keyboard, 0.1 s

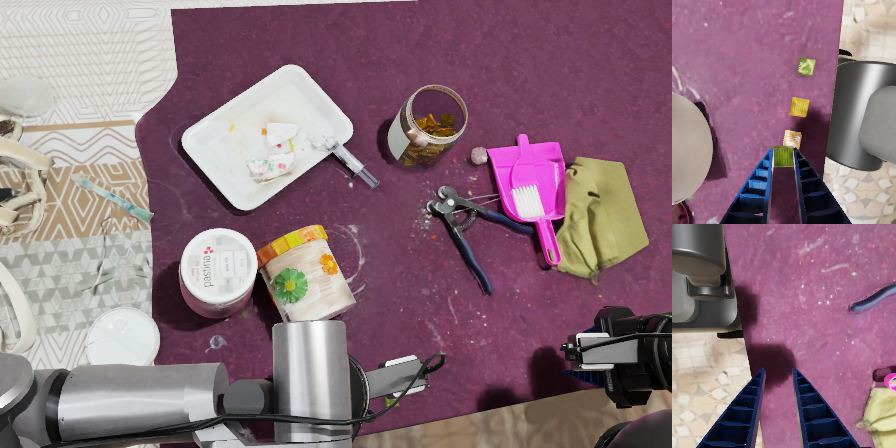R 467 776 71, -26 97 0, -5 -1 100, 26. L 133 799 25, 25 97 6, 26 -1 -97, 18. Camera 859, 16 94 30, 99 -17 0

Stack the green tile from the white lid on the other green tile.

R> w1 L> d15 f5 s2 e2 x8
